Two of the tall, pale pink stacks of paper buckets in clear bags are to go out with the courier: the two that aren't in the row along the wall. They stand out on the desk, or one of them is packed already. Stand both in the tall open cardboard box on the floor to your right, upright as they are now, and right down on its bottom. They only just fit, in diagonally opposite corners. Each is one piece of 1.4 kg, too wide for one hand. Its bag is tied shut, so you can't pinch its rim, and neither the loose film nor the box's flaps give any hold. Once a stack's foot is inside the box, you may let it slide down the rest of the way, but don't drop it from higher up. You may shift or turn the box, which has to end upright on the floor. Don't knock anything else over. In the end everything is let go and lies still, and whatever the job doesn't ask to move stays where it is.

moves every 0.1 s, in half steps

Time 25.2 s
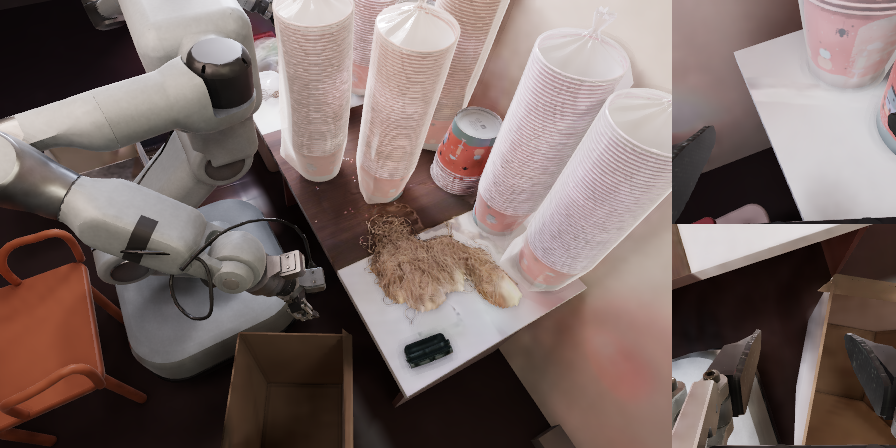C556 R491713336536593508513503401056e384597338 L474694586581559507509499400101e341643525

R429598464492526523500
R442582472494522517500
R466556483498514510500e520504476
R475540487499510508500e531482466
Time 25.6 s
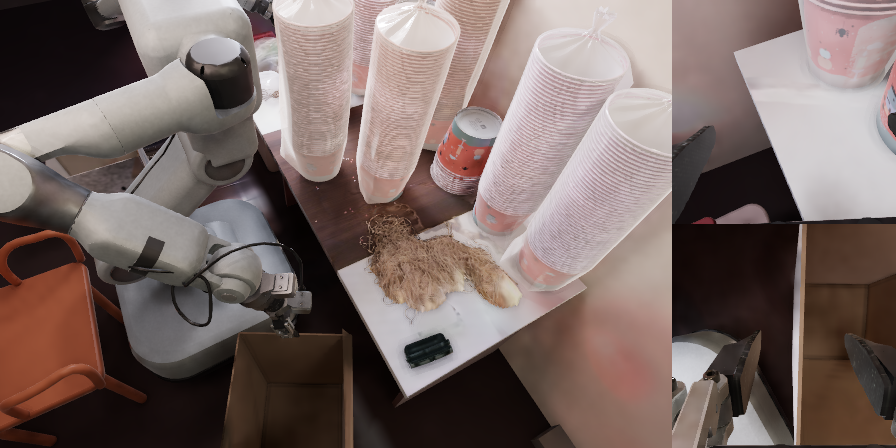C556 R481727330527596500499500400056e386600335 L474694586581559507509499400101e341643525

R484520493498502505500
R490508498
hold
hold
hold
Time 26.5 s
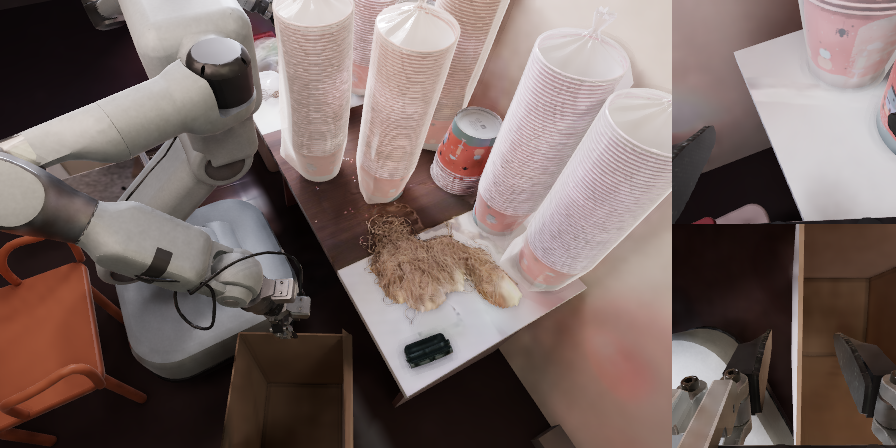C556 R480732330526597500499500400041e391599330 L474694586581559507509499400101e341643525

R494530499499500502487
R494532499499502502491
R499528502e520508480
R502524501e525502478
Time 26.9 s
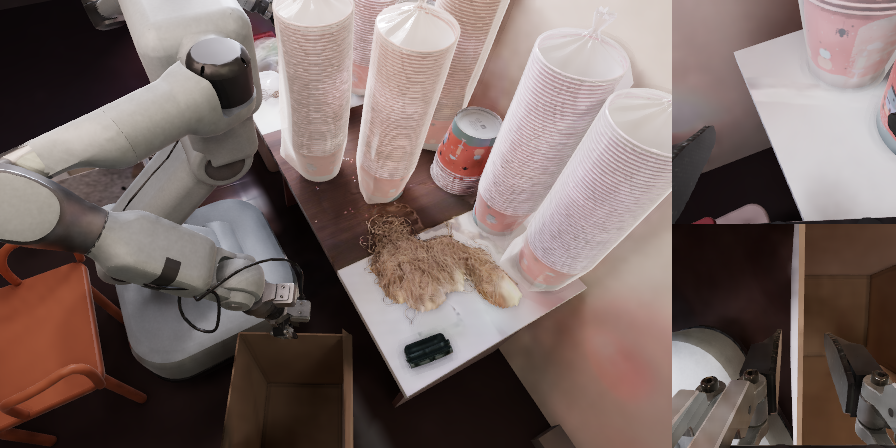C556 R480738330525597499499499400030e395600326 L474694586581559507509499400101e341643525

R497522501
R496516498
R502514501501500498490
R502516501501500498490
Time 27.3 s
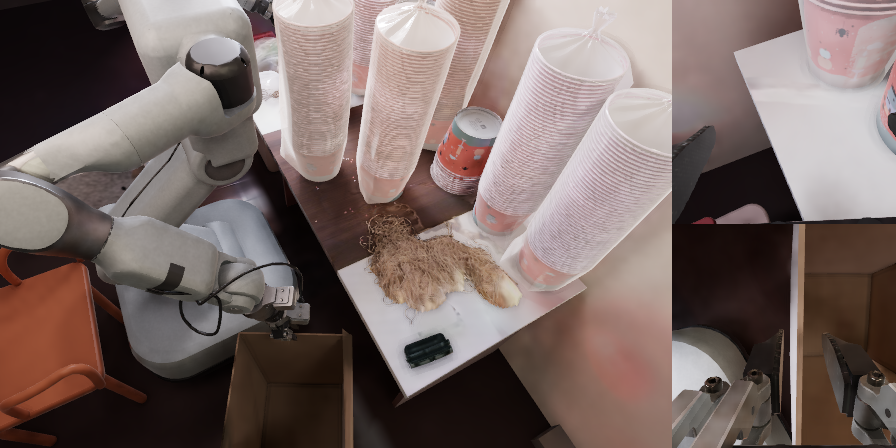C556 R479741330525597499499499400025e397601324 L474694586581559507509499400101e341643525

R499518502500500500492e517504486
R502514501e520502485
R497512501
R498512499
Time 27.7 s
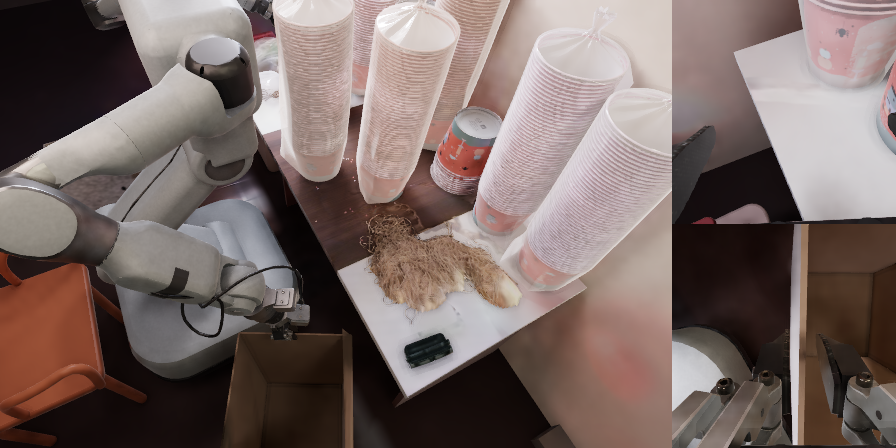C556 R479744330525597499499499400020e400602322 L474694586581559507509499400101e341643525

R502512501
R502512501
R500512500
R502510501e514502489
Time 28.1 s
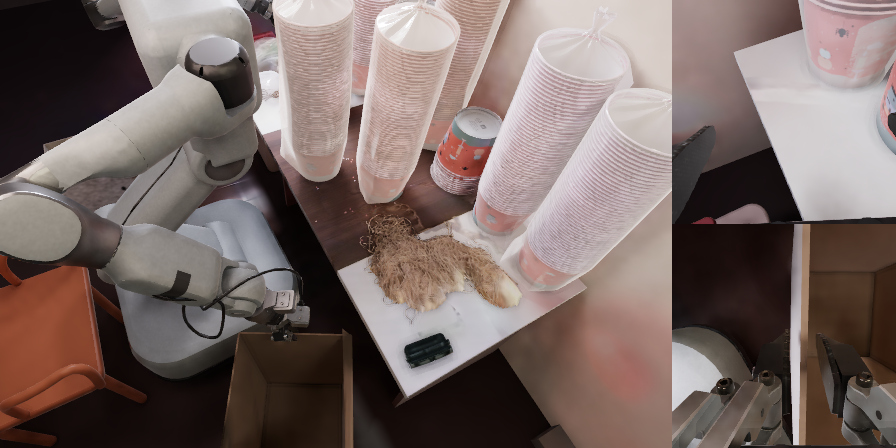C556 R479746330525597499499499400020e400604322 L474694586581559507509499400101e341643525

R502508501e514500489
R500508500502500501494
R496510498502500501494
R500512500
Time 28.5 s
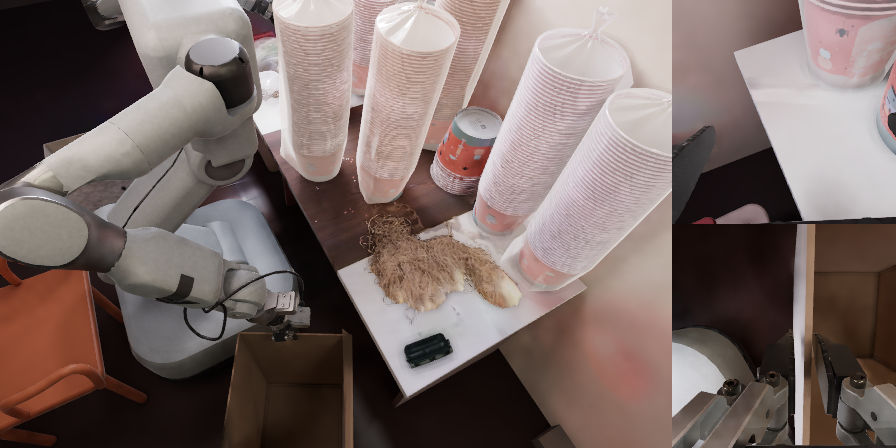C556 R479747331525597500499500400015e402604320 L474694586581559507509499400101e341643525

R499512497
R500510496
R502506496498500499485
R502502496498500499485
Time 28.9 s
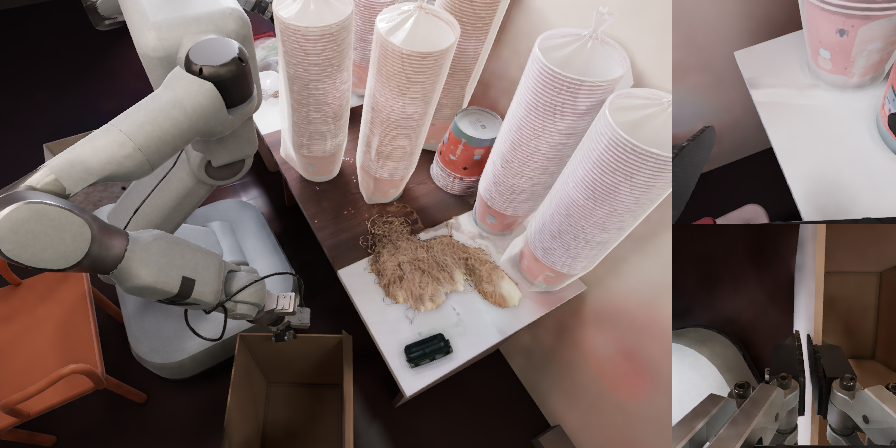C556 R479749331525597500499500400007e402605320 L474694586581559507509499400101e341643525

R501500494497500501492
hold
hold
R503498497
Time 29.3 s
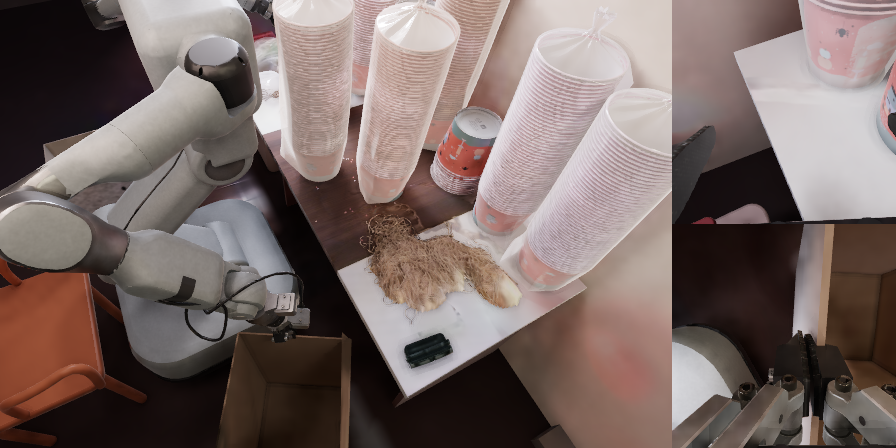C556 R479749330525597500499500400005e402605320 L474694586581559507509499400101e341643525

hold
hold
hold
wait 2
R500496504
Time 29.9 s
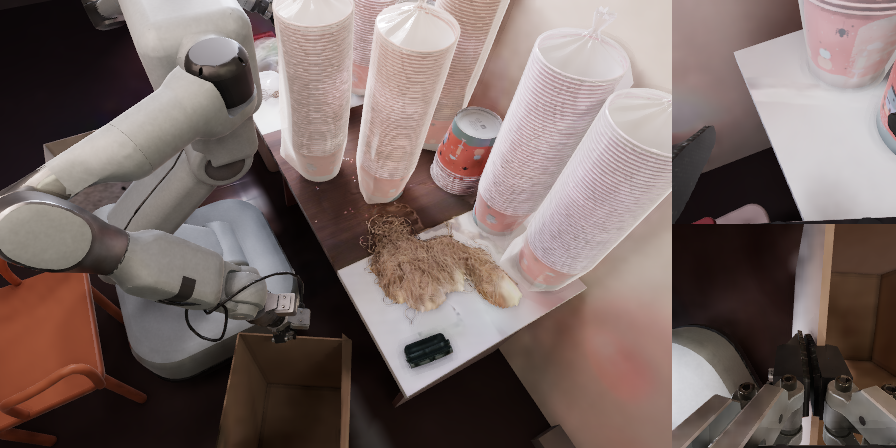C556 R479749330525597499499499400005e402605320 L474694586581559507509499400101e341643525

R499490506
R493490515500496500496
R488492521500494500496
R488494521502494501496
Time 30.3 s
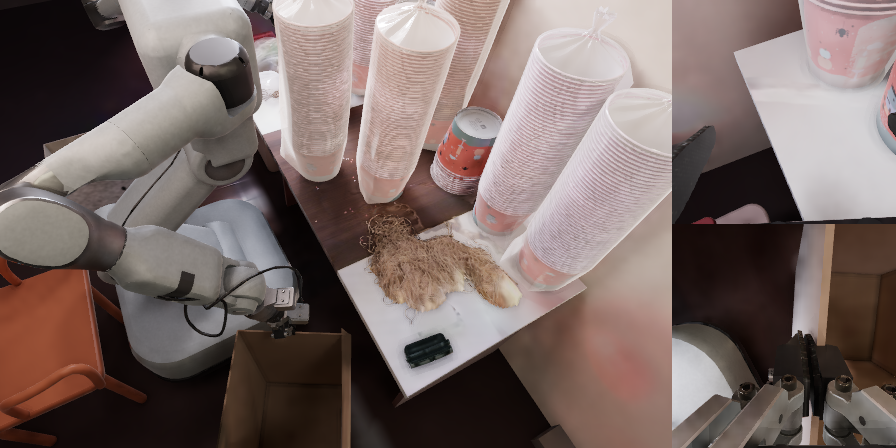C556 R478747333525597500502499400005e402604320 L474694586581559507509499400101e341643525

R489498526503494499496
R486500527500492500496
R486498531500492500496
R483498532502492501496
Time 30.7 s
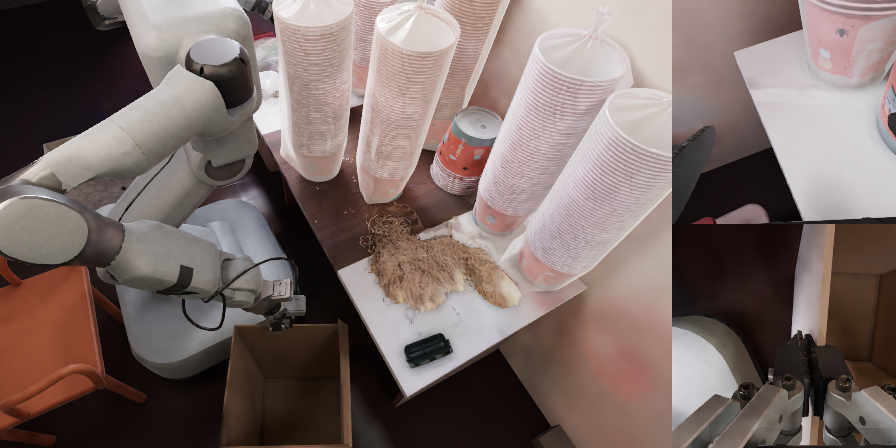C556 R476747337525597501507499400005e402602320 L474694586581559507509499400101e341643525

R487500529502492501495
R487500529500492500495
R486500531500490500495
R485500533503490499495
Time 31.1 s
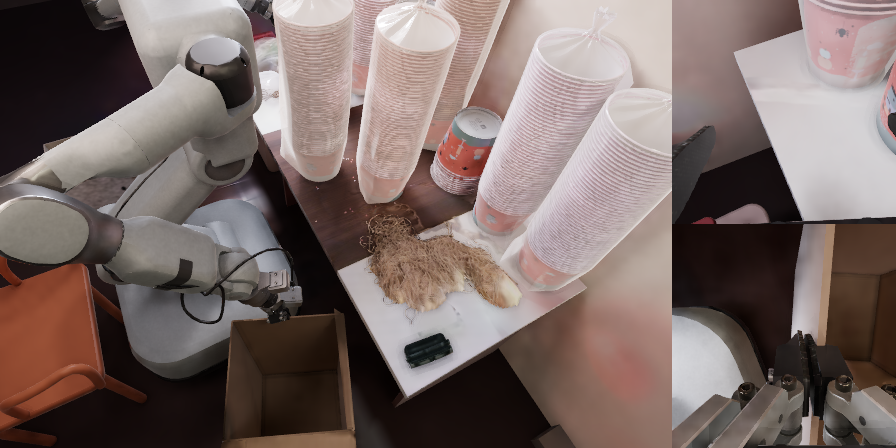C556 R474747342525597502513499401005e402601320 L474694586581559507509499400101e341643525

R483500532503490499495e487502509
R483500532502492501495e484504511
R486500531502494501495
R487500534502492501495
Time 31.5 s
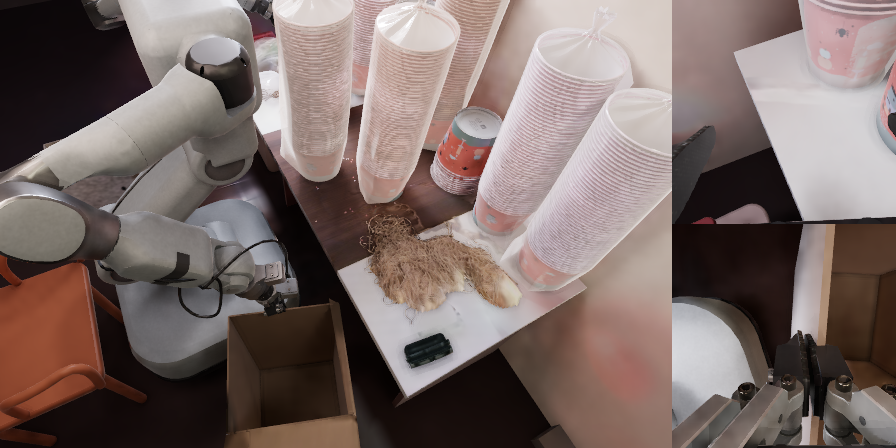C556 R471747348524597504519500402005e401601321 L474694586581559507509499400101e341643525

R487500534500490500495
R485500533500490500495
R485500533503490499495
R485500533503490499495e490502507
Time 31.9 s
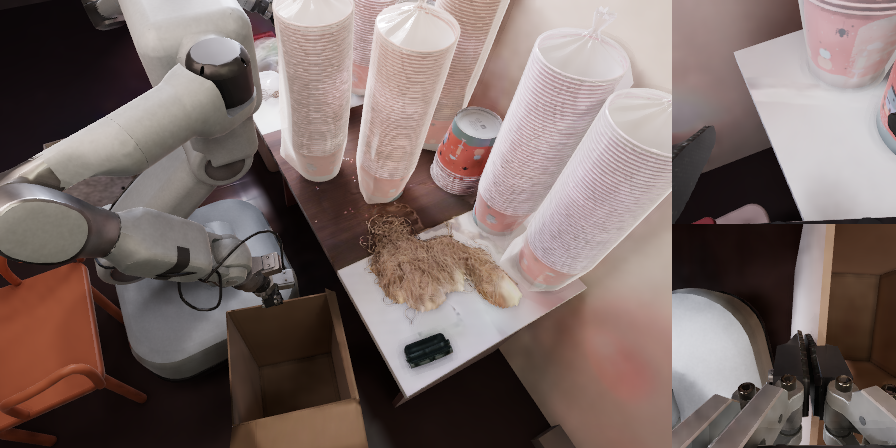C556 R469747353524597506526499404005e401601321 L474694586581559507509499400101e341643525

R487500529502492501495e490504508
R486500531502494501495
R487500534502492501495
R487500534500490500495
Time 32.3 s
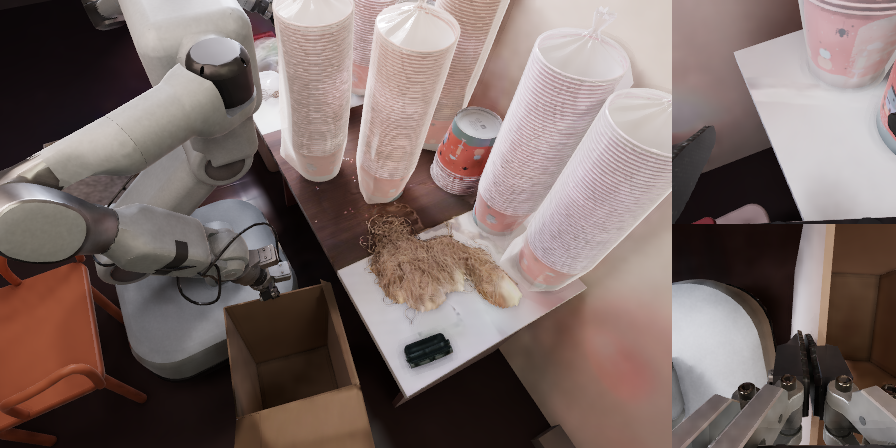C556 R466747358523597507532499405005e401601322 L474694586581559507509499400101e341643525

R488500532501490498495
R489500530503492499495
R490500528502494501495
R494500519
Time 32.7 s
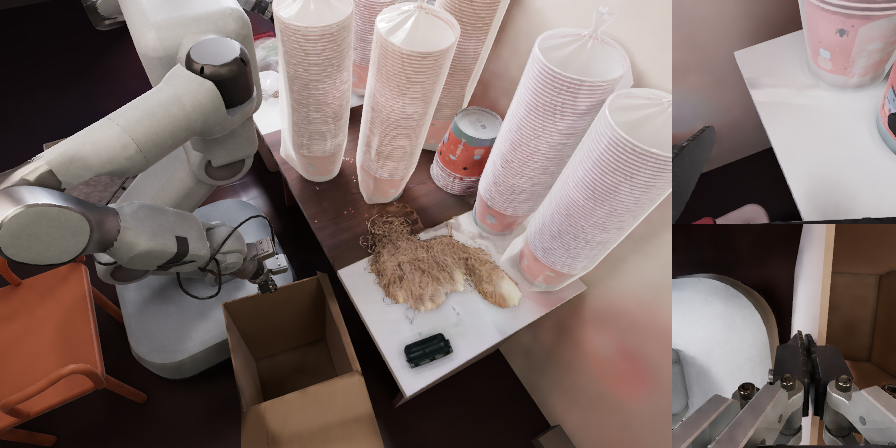C556 R464747362523597508536499407005e401602321 L474694586581559507509499400101e341643525

R494502517502496501495
R494502519503494499495
R493502521503494499495e493506506
R493500521502496501495e490506507
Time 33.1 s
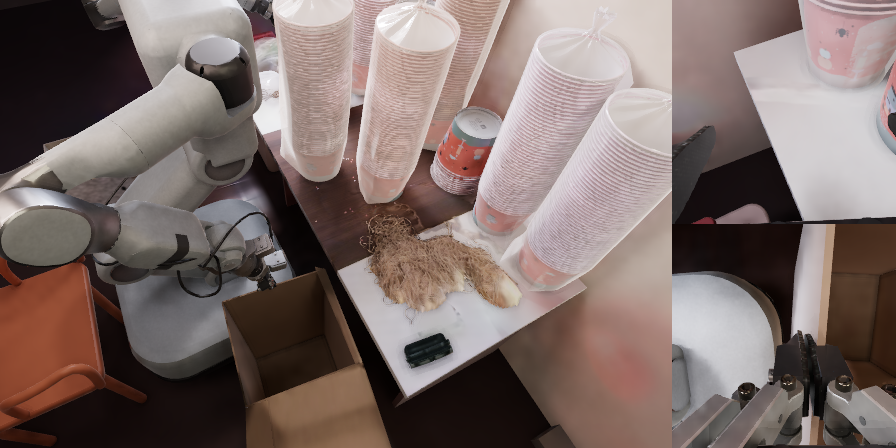C556 R463747365523597510540500408005e401602321 L474694586581559507509499400101e341643525

R492502518500496500495
R493502516
R497500516503496499495
R496500518
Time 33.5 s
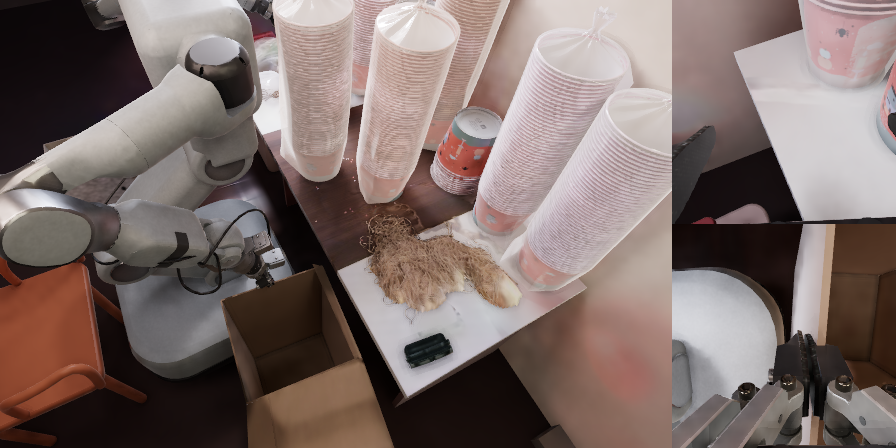C556 R462748366523597510542499409005e401603321 L474694586581559507509499400101e341643525

R497498516
R496500514500498500495
R496502514
R495502515502496501495
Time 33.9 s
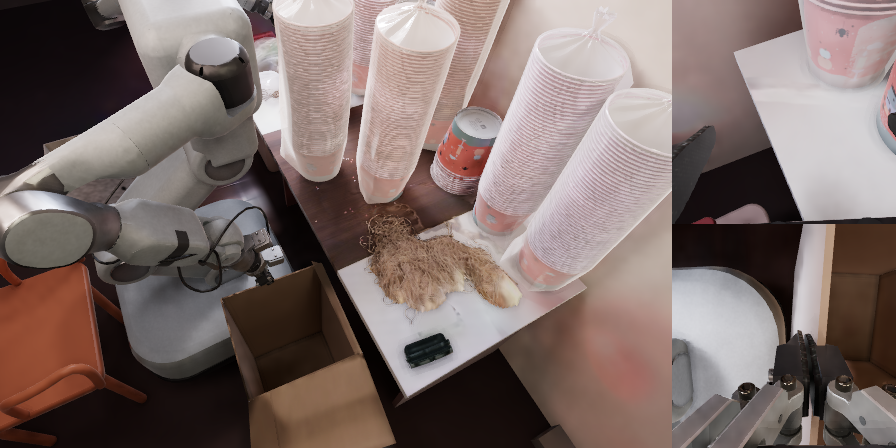C556 R461748368523597510543499410005e401604321 L474694586581559507509499400101e341643525

R494502517
R495504515502496501495
R494504513
R494504513500496500495
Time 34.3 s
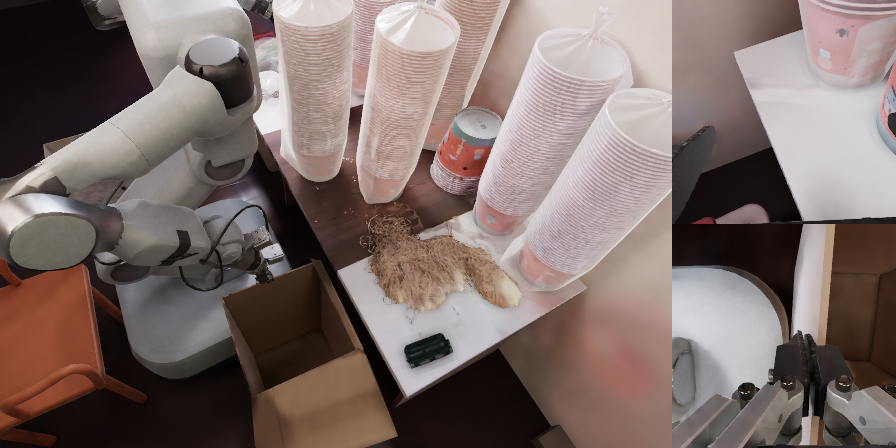C556 R461748370522597511545499411005e401604321 L474694586581559507509499400101e341643525

R494506513
R496504509
R498502505
R496502505
R496502505
R498502505
R498500504
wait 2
R499496502
R499492502502498501495
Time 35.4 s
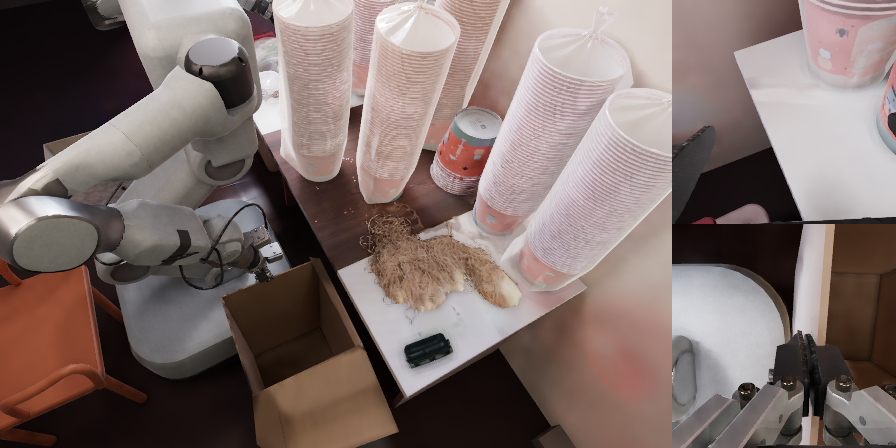C556 R460749371522597511547499412005e402605321 L474694586581559507509499400101e341643525

R496490500502494501495
R495488496500490500496
R494494495500486500496
R494498493500484500496
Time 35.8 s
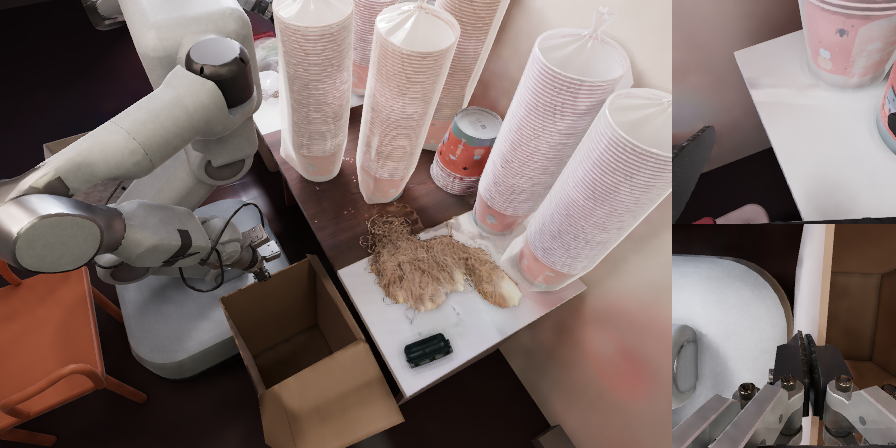C556 R459747371521597513553500415005e405602319 L474694586581559507509499400101e341643525

R497504492499488497496
R495508491498490499496
R494510493
R498508495
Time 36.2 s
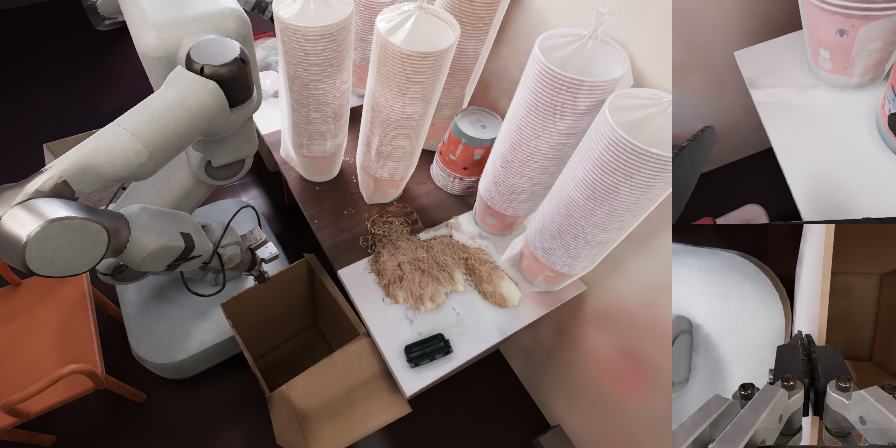C556 R458748370520597514558500418005e407602317 L474694586581559507509499400101e341643525

R502504496
R502502496
R500502496
R500502496
R500502496
R502500496
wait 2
R501498498500500500540
R500496500500500500540
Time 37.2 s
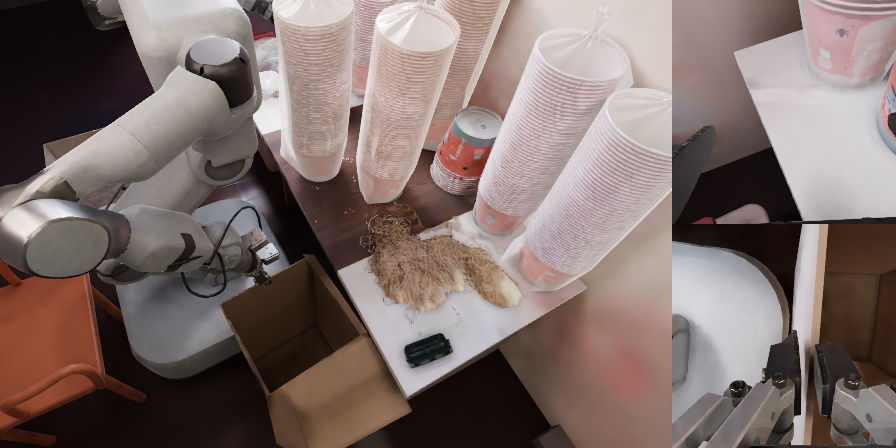C556 R458749369521597514558499419021e408602317 L474694586581559507509499400101e341643525

R502486505503496499540 L504492482498508499500
R505476509503494497540 L507484464497514497500
R509462519508478488540 L512472440495524496500e492466518
R510454531513462480540 L514466419495532496500e494462524
